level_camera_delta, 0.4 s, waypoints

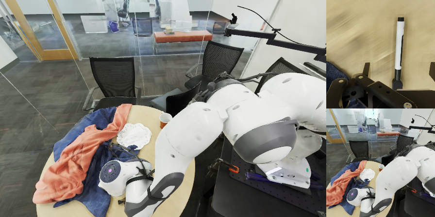R -167 786 151, 0 100 0, 41 0 -91, 88. Camera 805, 1 71 71, 100 -1 0

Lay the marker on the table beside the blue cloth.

R501414500500500500500
